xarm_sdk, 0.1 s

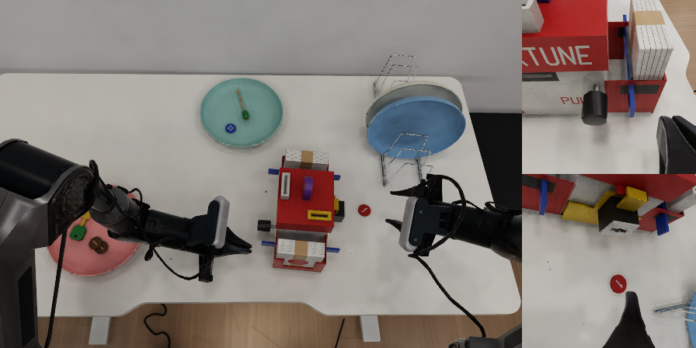R 289 -273 125, 49 50 -72, 86 -15 48, 47. L 221 15 86, -7 -85 -53, -100 8 0, 3. Camera -2 1 854, 44 -2 -90, -1 -100 2
right.set_servo_cartesian([288.8, -272.6, 125.1, 146.0, -30.1, 99.0])
right.set_gripper_position(404)
left.set_servo_cartesian([221.1, 14.5, 85.8, -179.6, -58.2, -95.1])
left.set_gripper_position(24)

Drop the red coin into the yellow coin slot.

right.set_servo_cartesian([296.8, -276.3, 108.7, 151.4, -39.3, 88.3])
right.set_gripper_position(395)
left.set_servo_cartesian([221.3, 14.6, 85.7, -179.6, -58.2, -95.1])
left.set_gripper_position(25)
